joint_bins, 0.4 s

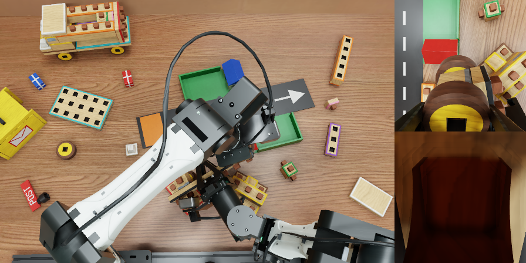R joints 67 92 12 73 37 -107, 226 22 144, 87 49 -9, -11 37 92, 28. L joints -47 98 94 -65 7 28, 249 -55 218, 17 -35 -92, -97 -24 -8, 51. Camera 31 40 899, 34 -1 -94, -2 -100 0

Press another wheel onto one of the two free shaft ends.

128 129 128 126 130 131 0 128 127 130 127 127 128 28
